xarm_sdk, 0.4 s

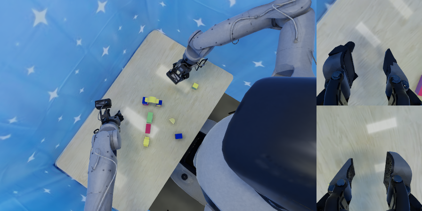R 360 -218 124, 11 50 -86, 98 -22 0, 44. L 513 118 125, 41 -40 -82, -70 -72 0, 39. Camera 260 88 1032, 10 -14 -98, -82 -57 0
right.set_servo_cartesian([360.3, -218.0, 124.4, -179.8, -30.9, 77.3])
right.set_gripper_position(313)
left.set_servo_cartesian([513.2, 118.2, 124.8, -179.7, -35.0, -44.5])
left.set_gripper_position(274)

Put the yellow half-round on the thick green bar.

right.set_servo_cartesian([372.5, -241.8, 121.6, -179.9, -34.9, 76.1])
right.set_gripper_position(312)
left.set_servo_cartesian([513.1, 118.2, 124.7, -179.7, -35.0, -44.5])
left.set_gripper_position(270)
